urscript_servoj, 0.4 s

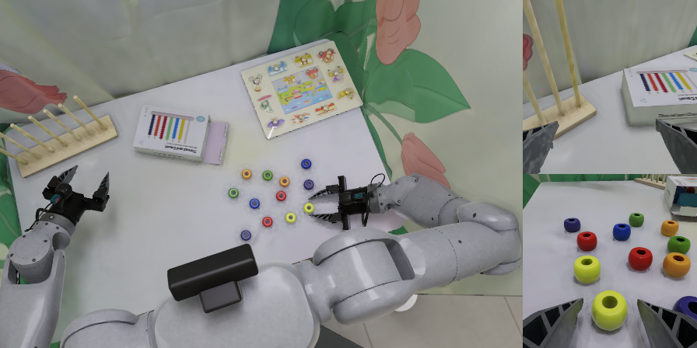R joints -104 -19 42 -78 39 -48 40, 189 -247 24, 25 88 -41, 96 -28 0, 41. L joints 119 -38 -95 -109 -40 13 -18, 415 257 147, 77 -45 -46, -50 -87 0, 78. Camera 25 -47 1195, 24 -8 -97, -31 -95 0
servoj([-1.8069, -0.3237, 0.7375, -1.3682, 0.6818, -0.8338, 0.7063]) # right
rq_move(120) # right
servoj([2.0848, -0.6570, -1.6606, -1.9111, -0.7022, 0.2341, -0.3124]) # left
rq_move(0) # left

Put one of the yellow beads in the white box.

servoj([-1.7842, -0.3770, 0.7330, -1.3251, 0.6688, -0.8246, 0.7222]) # right
rq_move(201) # right
